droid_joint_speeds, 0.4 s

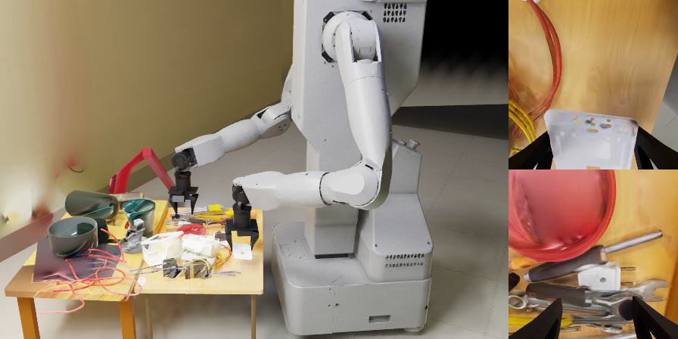R joints -18 -20 38 75 53 -37 76, 532 -135 43, 0 2 -100, 99 -17 -1, 57. L joints -1 37 -42 -101 -46 39 66, 338 154 32, 1 -8 -100, -100 0 -1, 63. Torso joints -558. Base. Camera 460 1784 908, -9 -93 -34, -99 10 0

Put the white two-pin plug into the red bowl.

[0.00, 0.03, 0.01, -0.09, 0.01, 0.01, -0.07, 0.37, -0.06, -0.09, 0.09, 0.09, -0.09, -0.09, -0.02, 0.75, 0.000, 0.000, 0.000, 0.000]
